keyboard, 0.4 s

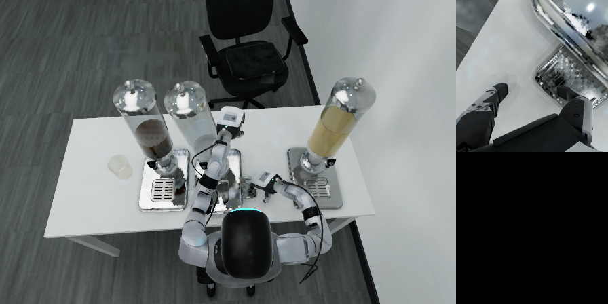R 130 1111 408, -4 98 -18, -68 10 72, 67, tips 12 92 173, 10 180 179, -1 112 104, -22 117 102, -41 127 102. L 52 888 605, 45 86 23, 16 -34 93, 31, tips 13 110 163, 20 162 176, 17 112 102, 38 117 97, 57 126 94. Camera 1145, 0 87 48, 100 0 0

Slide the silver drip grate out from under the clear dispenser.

R> x3 L> x3
